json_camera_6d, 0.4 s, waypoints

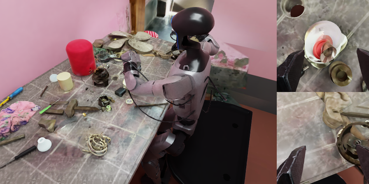R 236 -289 1221, -38 32 86, 66 -56 50, 63. L -39 -103 1083, -11 27 96, 96 -22 17, 63. Camera 769, 0 -72 -69
{"right": {"position": [0.236, -0.289, 1.221], "rotation": [-0.648, -0.762, -0.002, 0.657, -0.561, 0.503], "gripper": 0.063}, "left": {"position": [-0.039, -0.103, 1.083], "rotation": [-0.256, -0.937, 0.238, 0.960, -0.218, 0.173], "gripper": 0.063}}

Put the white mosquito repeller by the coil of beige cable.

{"right": {"position": [0.236, -0.289, 1.221], "rotation": [-0.648, -0.762, -0.003, 0.657, -0.561, 0.503], "gripper": 0.064}, "left": {"position": [-0.045, -0.087, 1.104], "rotation": [-0.263, -0.934, 0.244, 0.957, -0.220, 0.190], "gripper": 0.062}}
